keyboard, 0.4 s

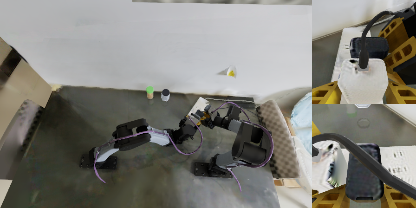R 282 874 388, -66 54 52, 62 0 78, 28. L 227 864 362, 60 33 73, 77 0 -63, 43. Camera 930, 0 88 48, 100 0 0

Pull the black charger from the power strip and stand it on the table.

R> a1 r5 w1 i1 x16 L> r2 w2 x15
